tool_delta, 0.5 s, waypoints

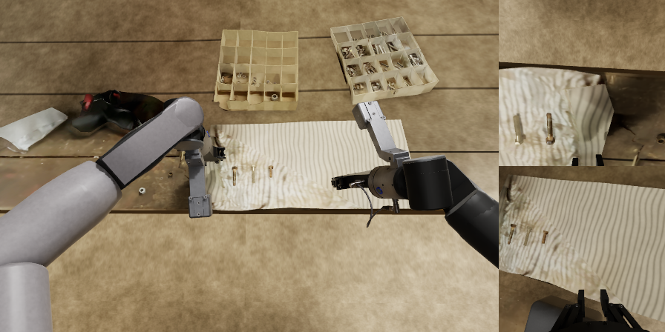R 181 747 347, -28 87 40, 95 20 24, 20. L -110 820 435, 6 97 25, -100 8 -6, 22. Camera 858, -2 89 46, 100 2 0

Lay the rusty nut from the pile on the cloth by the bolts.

R500500500500500500499 L472657501491507493501
